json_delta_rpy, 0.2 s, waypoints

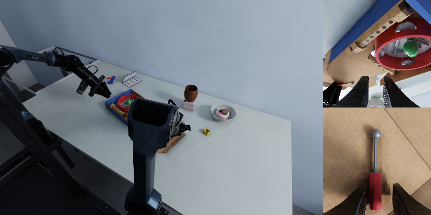R 349 -209 21, 35 15 -92, 61 -78 10, 26. L 328 174 128, 26 -53 -81, 89 45 0, 16. Camera -109 -429 657, 63 39 -67, 52 -85 0

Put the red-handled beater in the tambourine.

{"right": {"position": {"x": 2.9, "y": 5.2, "z": -4.2}, "rotation": {"roll": 0.6, "pitch": 0.0, "yaw": 0.2}}, "left": {"position": {"x": 0.2, "y": -0.1, "z": 0.3}, "rotation": {"roll": -0.1, "pitch": 0.0, "yaw": 0.1}}}
